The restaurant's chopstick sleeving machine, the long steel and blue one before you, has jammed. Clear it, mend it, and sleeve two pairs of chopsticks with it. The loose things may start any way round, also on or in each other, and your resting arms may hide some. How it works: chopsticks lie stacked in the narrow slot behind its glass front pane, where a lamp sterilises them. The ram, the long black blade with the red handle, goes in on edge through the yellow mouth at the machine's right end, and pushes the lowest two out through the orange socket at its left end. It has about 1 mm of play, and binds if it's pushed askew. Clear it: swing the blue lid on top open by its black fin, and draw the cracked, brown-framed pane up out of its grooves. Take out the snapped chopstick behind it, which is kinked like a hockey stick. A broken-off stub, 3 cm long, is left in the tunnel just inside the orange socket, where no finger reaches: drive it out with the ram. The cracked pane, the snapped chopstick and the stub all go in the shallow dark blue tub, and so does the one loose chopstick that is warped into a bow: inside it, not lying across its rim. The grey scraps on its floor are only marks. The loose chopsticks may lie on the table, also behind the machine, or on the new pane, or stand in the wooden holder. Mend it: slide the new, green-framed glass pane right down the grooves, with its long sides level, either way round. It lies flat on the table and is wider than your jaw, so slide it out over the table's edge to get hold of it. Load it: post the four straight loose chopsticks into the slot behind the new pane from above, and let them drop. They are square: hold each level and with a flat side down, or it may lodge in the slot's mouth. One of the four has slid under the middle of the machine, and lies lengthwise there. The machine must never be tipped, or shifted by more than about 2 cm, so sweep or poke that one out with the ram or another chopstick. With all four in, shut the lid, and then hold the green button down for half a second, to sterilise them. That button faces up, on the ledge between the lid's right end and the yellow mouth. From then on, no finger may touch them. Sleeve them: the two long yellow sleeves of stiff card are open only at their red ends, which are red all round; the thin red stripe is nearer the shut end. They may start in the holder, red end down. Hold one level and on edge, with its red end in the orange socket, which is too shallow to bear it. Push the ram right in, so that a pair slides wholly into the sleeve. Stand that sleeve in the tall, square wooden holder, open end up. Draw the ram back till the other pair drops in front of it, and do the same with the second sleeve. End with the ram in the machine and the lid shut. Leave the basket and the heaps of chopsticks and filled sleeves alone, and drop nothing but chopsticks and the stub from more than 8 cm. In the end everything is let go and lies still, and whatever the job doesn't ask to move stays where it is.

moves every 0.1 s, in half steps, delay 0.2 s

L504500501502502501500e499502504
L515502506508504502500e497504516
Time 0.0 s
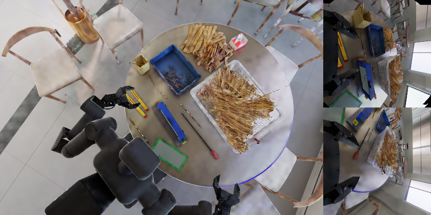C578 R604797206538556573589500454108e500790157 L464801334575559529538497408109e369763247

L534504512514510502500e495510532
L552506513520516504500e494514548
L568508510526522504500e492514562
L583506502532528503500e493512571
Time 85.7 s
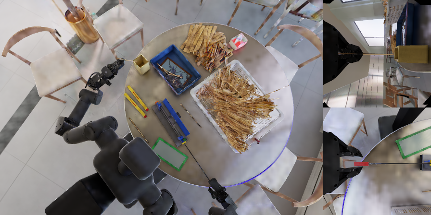C578 R588837182493599510583500555037e533740120 L437783392572496569431504572005e367767269

L483464530490482478496e496494505
L479466535487480475496e494492507
L475470536483478472496e493492508
L475478534478476470496e494492507
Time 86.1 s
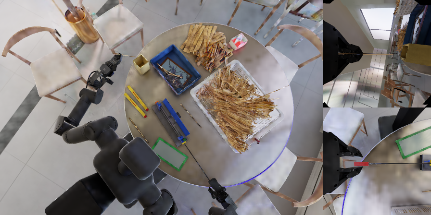C578 R588837182493599510583500555037e533740120 L432776400560491579423522560005e366766270

L476490531474476469496e494492507
L479500527470476468496e493490508
L484516520464478468496e493490510
L495530509457482468496e493490508
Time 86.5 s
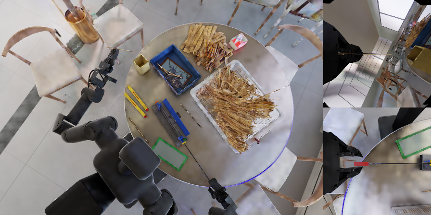C578 R588837182493599510583500555037e533740120 L425774407541496591422551537005e365764271

L505544497452484471496e493490508
L518552482449486474496e493488510
L531562467447490476496e493488510
L545566449444496477496e493488510
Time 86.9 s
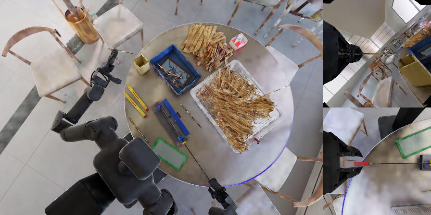C578 R588837182493599510583500555037e533740120 L425785407530523593434575503005e364762273

L554570431441500482496e493488510
L564566413439504486496e495488511
L569558395439510486496e495490511
L571550379440514491496e493490508
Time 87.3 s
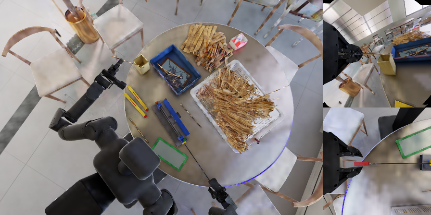C578 R588837182493599510583500555037e533740120 L435800393533557575445576466005e363760275

L566538369442518493496e495488511
L564524361445522494496e495490511
L552514359448522499496e495490509
L547502357450524500496e497490512
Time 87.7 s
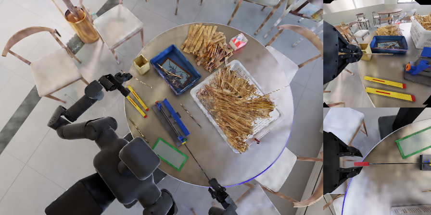C578 R588837182493599510583500555037e533740120 L449810365544581538444558442005e361758277

L537492363454526499496e495492509
L524486371460528501496e496492507
L516480384466526502496e496492507
L509478398470522502496e498494508
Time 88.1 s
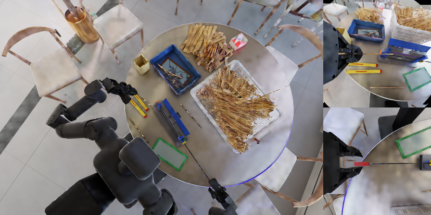C578 R588837182493599510583500555037e533740120 L456810335548588499432536436005e361757278

L504478416475520501496e498496506
L500482435481518501496e498496506
L499486454487512500496e498496506
L499492475493506502496e499498504
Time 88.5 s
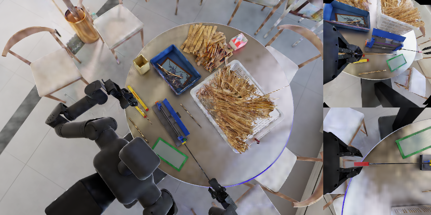C578 R588837182493599510583500555037e533740120 L457805317545586475422524442005e360755279

L499496489e501500504
hold
hold
hold
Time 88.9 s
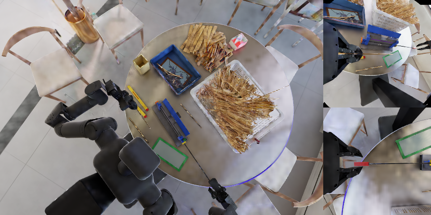C578 R588837182493599510583500555037e532741120 L457804313544585471421521443005e360755279

hold
R488500513504494501500e496506501
R454502551510476503500e491522502
R410502598515454506500e487540509
R373494638521436506500e487556517
R355480657527424502500e488566526
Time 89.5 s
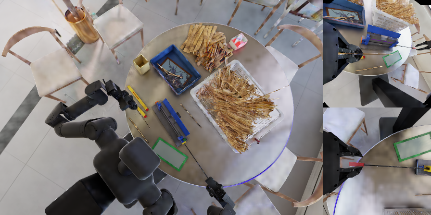C578 R579838191489599513573499569037e531745122 L457804313544585471421521443005e360755279

R350466654528422498500e491568531
R364458633527428493500e494562536
R393460602524440490500e499548533
R436472562515462492500e501530523
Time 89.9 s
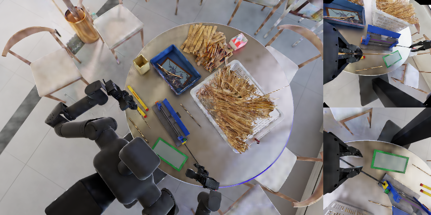C578 R549833219480596522526484595037e529756126 L457804313544585471421521443005e360755279

R475486528507484498500e503514511
R495496509
hold
hold
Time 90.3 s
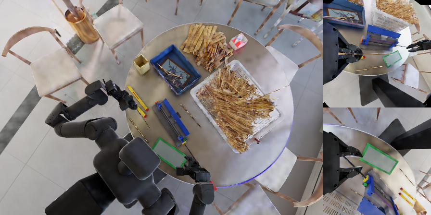C578 R541829227479595525509477597037e529761130 L457804313544585471421521443005e360755279

hold
R499502502e499502502
R491508508500498500500e500510508
R482516518501494502500e501518517
R472522529503490505500e505528526
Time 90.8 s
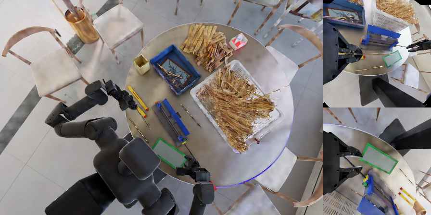C578 R540830228479595525509477597037e529763131 L457804313544585471421521443005e360755279

R466528538501486502500e508534538
R455532547503480503500e511538547
R444534556503474505500e514542556
R440536561501472502500e520542566
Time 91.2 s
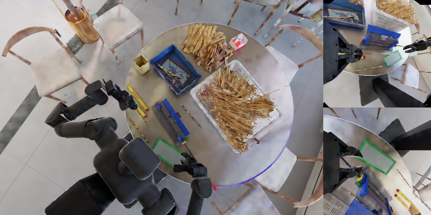C578 R533836235474594523499476597037e530769138 L457804313544585471421521443005e360755279

R435534564502466499500e522538573
R432534561501462496500e525534578
R435534558500458494500e529528586
R439532551499454489500e532520589
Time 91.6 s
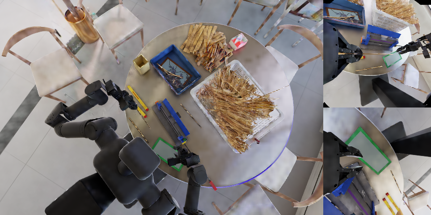C578 R520844246469594517477475594037e534776152 L457804313544585471421521443005e360755279

R448532543498454485500e532512589
R459532534497454482500e531504586
R472532523496454480500e531496584
R489530517496456478500e529490578
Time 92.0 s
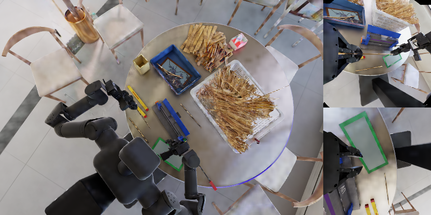C578 R509851254474596506445481582037e540779169 L457804313544585471421521443005e360755279

R501528511494460477500e525486570
R509524505494466479500e522484561
R513518504495474482500e517484547
R516514503498480485500e513488533
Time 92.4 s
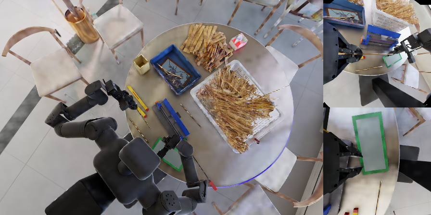C578 R508857256489599497423493563037e544778183 L457804313544585471421521443005e360755279

R512508502498488491500e507492519
R506504500e504496507
hold
hold
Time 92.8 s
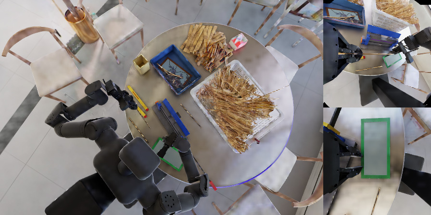C578 R510859256496600494417500556037e546776188 L457804313544585471421521443005e360755279

hold
hold
R499500502502500499540
R499500504505500497540
R499500502505500497540
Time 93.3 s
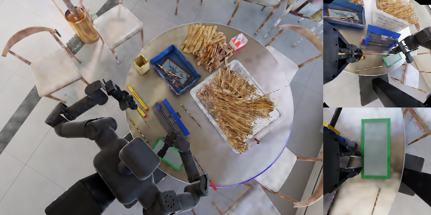C578 R510859257497600495417500555047e547776188 L457804313544585471421521443005e360755279

R500502500506500495526
R501502502506500495515
R499502502505500497507
R501502502506502495500
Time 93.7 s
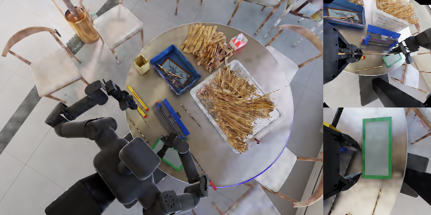C578 R510859257499600499417500555090e546776187 L457804313544585471421521443005e360755279

R501502502506502495500
R499502502506500495500
R501502502507500496500
R499502502507500498500
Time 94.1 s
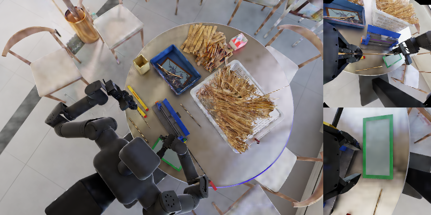C578 R511859259503600503417501556091e546777185 L457804313544585471421521443005e360755279

R499504502506500495500
R501502502506500495500
R498502501505500497500
R501502502506502495500
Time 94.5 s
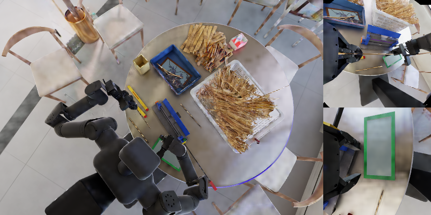C578 R511859259505600508417500555091e545777183 L457804313544585471421521443005e360755279

R499502502506500495500
R499502502505500497500
R501502502507500496500
R501502502506500495500
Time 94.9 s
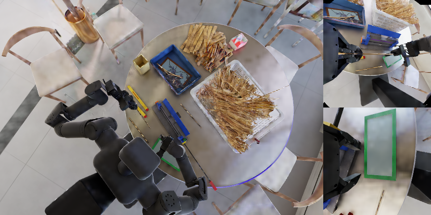C578 R511860260508599511417500556091e545777182 L457804313544585471421521443005e360755279

R498502499503500497500
hold
hold
R500508500
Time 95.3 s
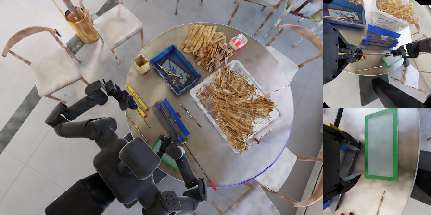C578 R511860261510598514417501555091e545778181 L457804313544585471421521443005e360755279

R500514500
R499520498
R498522499
R497522497
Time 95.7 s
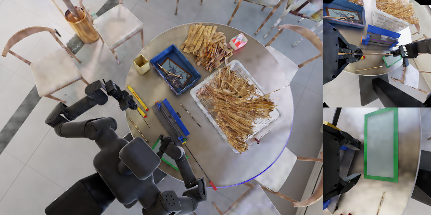C578 R511862261510598515417501555091e544778181 L457804313544585471421521443005e360755279

R497520497
R489512480500496500500
R482506463500492500500
R479504450499490502500
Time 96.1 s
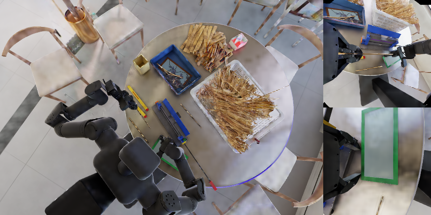C578 R511866260510598515416501555092e543778179 L457804313544585471421521443005e360755279

R480504448499488502500
R482504447498486499500
R483504445498486499500
R483502445500488500500
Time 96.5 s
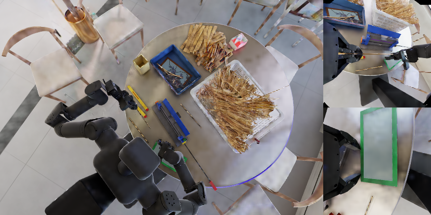C578 R507866251509598516412500548092e544777173 L457804313544585471421521443005e360755279

R486502444498488499500
R486504444498486501500
R487502446499488502500
R490502443498488499500
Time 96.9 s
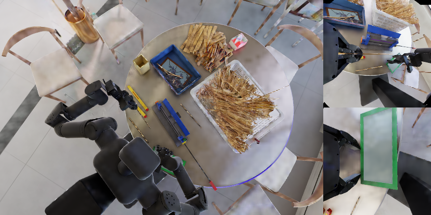C578 R504866241507598517408500539092e546774167 L457804313544585471421521443005e360755279

R488504442498486499500
R491504452498488499500
R492502456498492501500
R496494472
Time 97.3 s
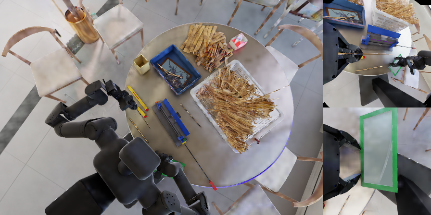C578 R503866232506598518405500532092e547771161 L457804313544585471421521443005e360755279

R498484487
R500464500
R505450506
R506458508
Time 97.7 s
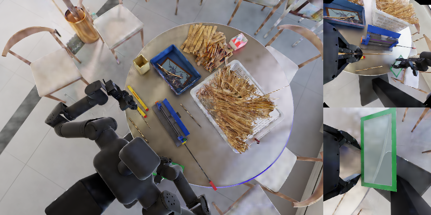C578 R501862228504599516405499530092e548769158 L457804313544585471421521443005e360755279

R506472508
R505486504
R504494501
hold
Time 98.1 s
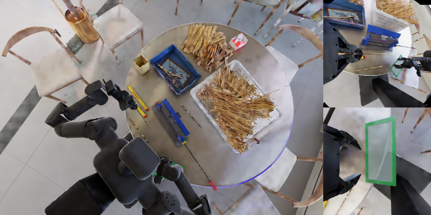C578 R502856229504599517405499530092e549767158 L457804313544585471421521443005e360755279

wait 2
R502500501e498500499
R494500498499502502500e496504499
R485502495496508507500e492508498
R473504494492512514500e488512498
R466506496490516518500e484516497
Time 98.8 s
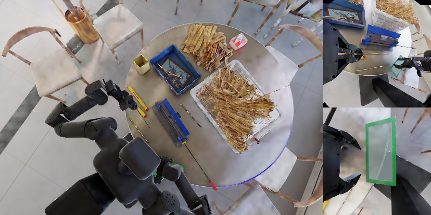C578 R501856228503599515405498532092e548768157 L457804313544585471421521443005e360755279

R459504496490520520500e480518496
R452502494487522523500e477520493
R445500494485526529500e471522491
R441496495482530532500e468522488
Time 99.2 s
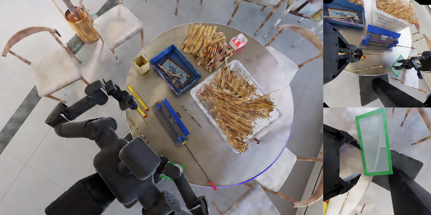C578 R492857226490599507411487545092e545771156 L457804313544585471421521443005e360755279

R437492496481532536500e464524487
R435488501480536538500e458524486
R434482503477540541500e455524484
R436476506474542545500e451524483
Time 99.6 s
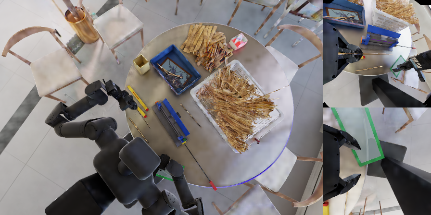C578 R479854226465594499430474566092e538775154 L457804313544585471421521443005e360755279

R441472510472544546500e447522480
R446468513471546548500e444518477
R456464516473548550500e441516474
R467462519469550554500e438512471
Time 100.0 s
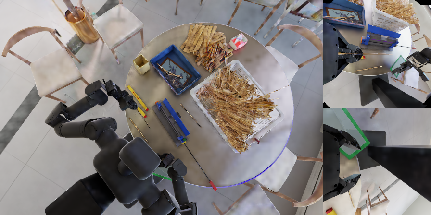C578 R466847228435576498464471589092e528779150 L457804313544585471421521443005e360755279

R479462521469552555500e436508470
R494464521469554555500e434504468
R508468517467554555500e433498465
R523472513469556555500e433494465
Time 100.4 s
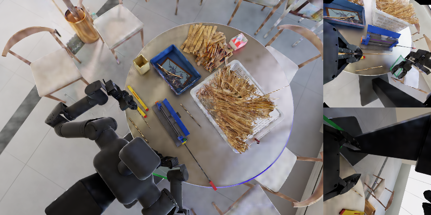C578 R462838233412545514509486599092e516781144 L457804313544585471421521443005e360755279

R538478507471558556500e433488465
R551490496469558554500e433484465
R563496485472558552500e433480465
R573504474474558551500e434476468
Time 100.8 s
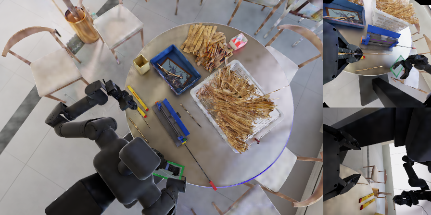C578 R470831236412513545547518586092e503779138 L457804313544585471421521443005e360755279

R577512458475558549500e438472469
R582518443476558545500e440468470
R582522428477558541500e444464471
R579524417480556538500e447462474
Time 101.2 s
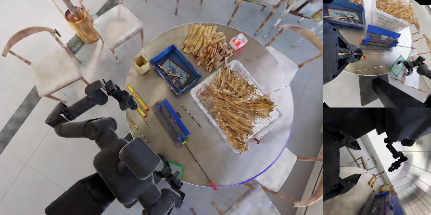C578 R487832229437495577565551556092e491774132 L457804313544585471421521443005e360755279

R574524405481552534500e451462477
R570524400483550530500e454462478
R562520395484548525500e460462480
R552516395485544521500e463462483
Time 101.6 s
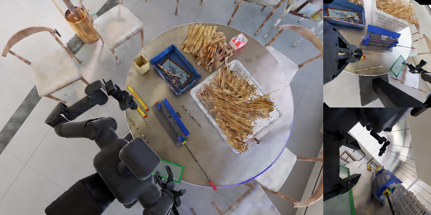C578 R504835212473494596565573523092e481767127 L457804313544585471421521443005e360755279

R543512398487538517500e467466486
R536508406489534516500e472470490
R531506417490528512500e478474491
R521504431491522508500e483478493
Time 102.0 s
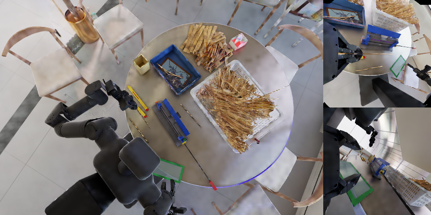C578 R515837192502501600558582499092e475760124 L457804313544585471421521443005e360755279

R515502450494516505500e487484494
R505502470497510503500e492492498
R502500488e496496499
R499500496
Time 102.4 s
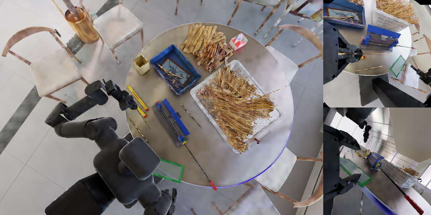C578 R518838181513505599554583489092e472757122 L457804313544585471421521443005e360755279

hold
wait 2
R498502501503504503500e499504502
R494510507509512511500e497512510
R483520514517520520500e494524519
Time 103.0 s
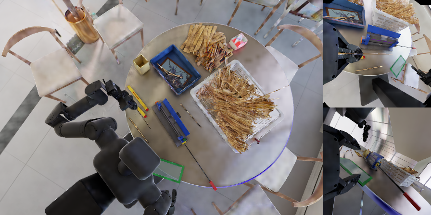C578 R518838181515504599553584488092e472757123 L457804313544585471421521443005e360755279

R475530520521530527500e492534527
R468542522524534532500e490540533
R458552521525536537500e492546539
R454560520520536537500e494546542
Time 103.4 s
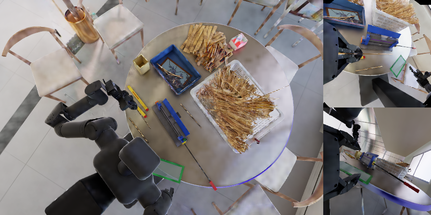C578 R515843182536495593535593492092e470762127 L457804313544585471421521443005e360755279

R449562518517532534500e494542542
R449558516514526531500e496540543
R456550516509520526500e497532537
R464538510505514518500e498524527
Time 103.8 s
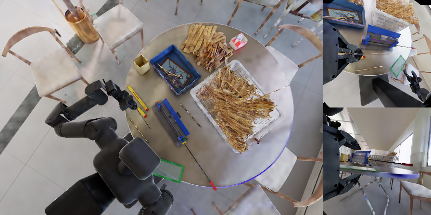C578 R507855184560496580509600498092e469770135 L457804313544585471421521443005e360755279

R477524508503508511500e499514516
R489510507e500506506
R498500506
hold
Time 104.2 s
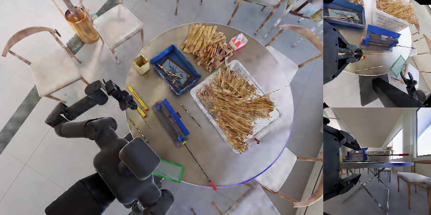C578 R502861185566500575500600500092e468774139 L457804313544585471421521443005e360755279

hold
hold
hold
R501502504498500499460
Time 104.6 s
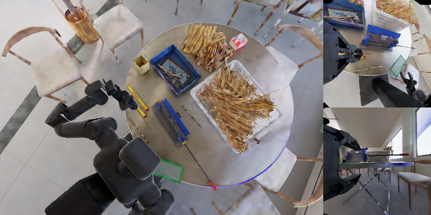C578 R502860185566500575500600500092e468774139 L457804313544585471421521443005e360755279

R503502511500500500460
R505498518500500500460
R505498525500500500460
R505498525502500499470
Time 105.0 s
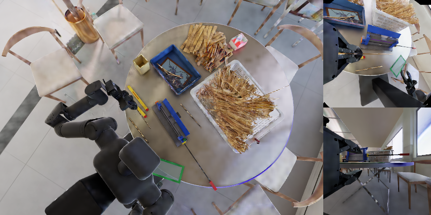C578 R503861187566501575500600499054e468774139 L457804313544585471421521443005e360755279

R504500522502500501481
R505500525500500500492
R505496525e511502497
R504498522e514504496
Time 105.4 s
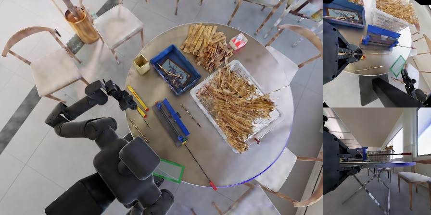C578 R504861191566500575500600499025e468774139 L457804313544585471421521443005e360755279

R504498522
R504498514502498499475
R501498504502498499475
R501500502500500500484
